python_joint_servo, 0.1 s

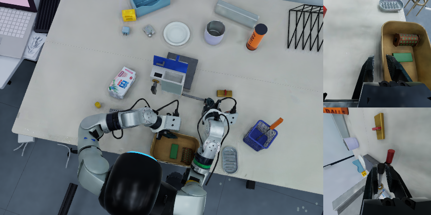R joints -28 -3 -13 -13 104 7 -77, 366 -137 75, 73 18 -66, -67 1 -74, 16. L joints -54 35 -53 -14 -40 52 -30, 230 -52 37, -1 -70 -71, -99 -7 8, 25. Camera -1 -63 1130, 27 8 -96, 26 -96 0
right.servo_j([-0.497, -0.053, -0.233, -0.226, 1.821, 0.122, -1.344])
right.gripper.move(0.016)
left.servo_j([-0.939, 0.615, -0.930, -0.243, -0.697, 0.904, -0.520])
left.gripper.move(0.025)

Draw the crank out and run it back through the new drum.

right.gripper.move(0.010)
left.servo_j([-0.969, 0.706, -0.780, -0.416, -0.866, 1.063, -0.484])
left.gripper.move(0.058)
